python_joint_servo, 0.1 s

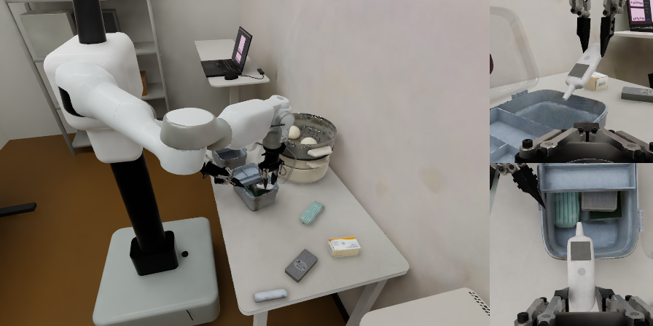R joints 21 41 -65 87 3 -23 -77, 505 -216 165, -2 6 -100, 95 30 0, 31. L joints 60 -69 22 -93 -13 0 -11, 424 -126 98, 74 -64 -20, -65 -76 0, 0. Camera 268 -931 822, 16 79 -59, 98 -20 0
right.servo_j([0.361, 0.720, -1.129, 1.516, 0.056, -0.399, -1.351])
right.gripper.move(0.031)
left.servo_j([1.043, -1.204, 0.380, -1.623, -0.221, 0.007, -0.190])
left.gripper.move(0.000)

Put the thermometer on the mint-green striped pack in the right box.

right.servo_j([0.348, 0.742, -1.171, 1.514, 0.091, -0.402, -1.302])
right.gripper.move(0.017)
left.servo_j([1.041, -1.205, 0.379, -1.623, -0.222, 0.017, -0.191])
